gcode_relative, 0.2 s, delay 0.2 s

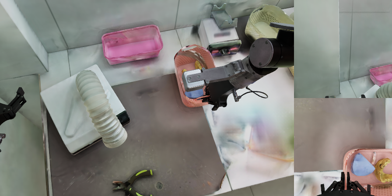R 395 -173 94, 10 34 -94, 99 -3 10, 2. L 464 325 222, 92 -26 -28, -27 -96 2, 71. Camera 142 56 767, 40 -9 -91, -22 -98 0

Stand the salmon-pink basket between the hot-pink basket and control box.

T1 G91 G1 X33.1 Y-0.4 Z-2.0 A0.0 B0.0 C0.0 S0.0
